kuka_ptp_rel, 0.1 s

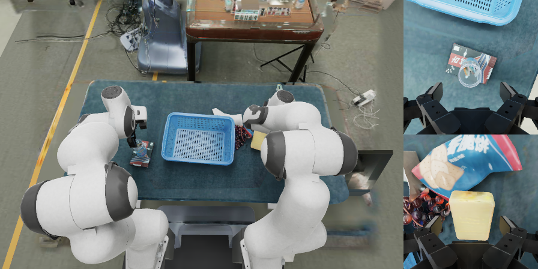R joints 11 15 -13 -137 15 153 -46, 515 -269 89, 5 5 -100, -23 -97 -6, 85. L joints 6 -13 7 -151 2 138 43, 406 336 191, 0 0 -100, -98 -22 0, 85. Camera -99 13 1192, 47 2 -88, 5 -100 1

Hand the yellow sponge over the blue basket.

R: PTP_REL {A1 -0.33, A2 1.14, A3 0.45, A4 0.22, A5 0.77, A6 0.84, A7 -0.63}
L: GRIP(85.0)
